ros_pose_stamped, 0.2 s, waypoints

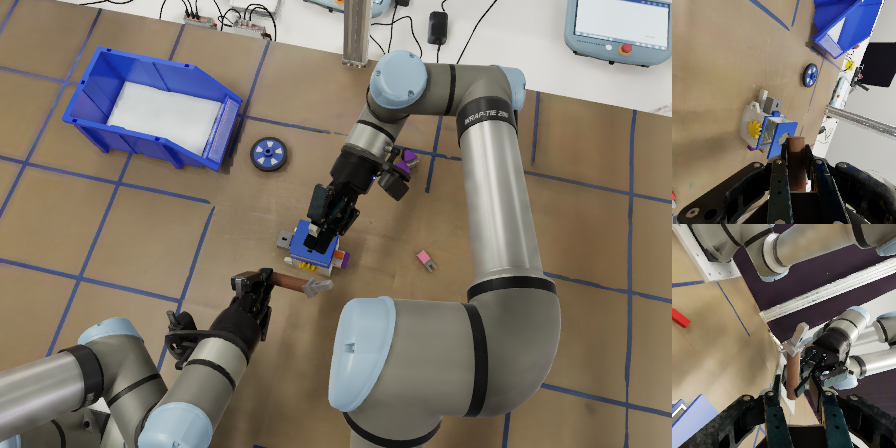R 440 -48 254, -93 27 -24, -12 39 91, 37. L 369 26 219, 78 -7 -62, 61 26 75, 22. Camera 256 -122 972, 30 7 -95, 22 -98 0
right_pose: {position: {x: 0.4396, y: -0.0481, z: 0.2539}, orientation: {x: 0.355, y: -0.702, z: -0.420, w: 0.453}}
right_gripper: {position: 0.0367}
left_pose: {position: {x: 0.3688, y: 0.0255, z: 0.2189}, orientation: {x: 0.559, y: 0.704, z: 0.241, w: 0.365}}
left_gripper: {position: 0.0221}

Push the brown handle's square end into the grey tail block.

right_pose: {position: {x: 0.4197, y: -0.0427, z: 0.2509}, orientation: {x: 0.356, y: -0.704, z: -0.417, w: 0.452}}
right_gripper: {position: 0.0358}
left_pose: {position: {x: 0.3688, y: 0.0255, z: 0.2187}, orientation: {x: 0.559, y: 0.704, z: 0.241, w: 0.365}}
left_gripper: {position: 0.0000}
